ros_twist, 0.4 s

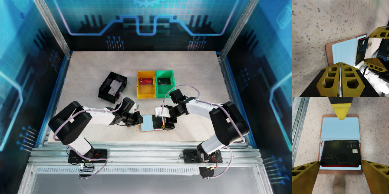R 201 -97 28, -6 58 -82, 99 10 -1, 84. L 193 21 19, 8 -67 -74, 3 -74 67, 0. Camera -172 2 942, 50 0 -87, 0 -100 1

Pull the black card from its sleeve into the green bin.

right_twist: {linear: {x: 0.001, y: -0.005, z: 0.009}, angular: {x: 0.01, y: 0.00, z: 0.00}}
right_gripper: {position: 0.079}
left_twist: {linear: {x: 0.000, y: 0.000, z: 0.000}, angular: {x: 0.00, y: 0.01, z: 0.00}}
left_gripper: {position: 0.000}
